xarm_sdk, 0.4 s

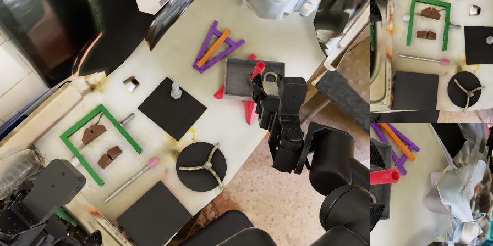R 354 -396 163, 70 -50 -50, -60 -80 -3, 43. L 309 133 337, 12 -31 -94, -97 -23 -5, 105. Camera 146 6 1040, 25 -18 -95, -57 -82 0
right.set_servo_cartesian([353.9, -395.7, 163.2, -176.1, -59.9, -40.1])
right.set_gripper_position(349)
left.set_servo_cartesian([308.9, 132.7, 337.2, -177.1, -19.3, -77.9])
left.set_gripper_position(850)

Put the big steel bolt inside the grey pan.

right.set_servo_cartesian([425.7, -290.3, 146.8, -164.5, -59.9, -32.3])
right.set_gripper_position(331)
left.set_servo_cartesian([308.8, 132.6, 337.1, -177.1, -19.2, -77.9])
